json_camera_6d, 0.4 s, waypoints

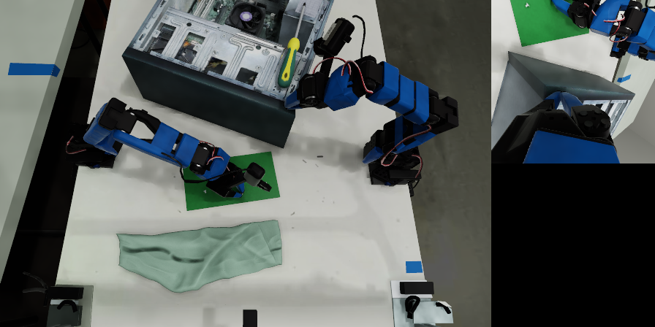R 68 -109 569, -67 14 73, -74 -12 -66, 0. L -6 51 686, 46 43 78, -52 84 -16, 4. Camera 678, 4 -34 -94
{"right": {"position": [0.068, -0.109, 0.569], "rotation": [0.006, 0.982, -0.189, -0.744, -0.122, -0.657], "gripper": 0.000}, "left": {"position": [-0.006, 0.051, 0.686], "rotation": [0.721, 0.332, -0.609, -0.522, 0.838, -0.161], "gripper": 0.004}}

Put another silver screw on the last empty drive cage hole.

{"right": {"position": [0.069, -0.108, 0.577], "rotation": [0.006, 0.982, -0.189, -0.744, -0.122, -0.657], "gripper": 0.000}, "left": {"position": [-0.048, -0.054, 0.604], "rotation": [0.578, 0.429, -0.694, -0.540, 0.839, 0.069], "gripper": 0.000}}
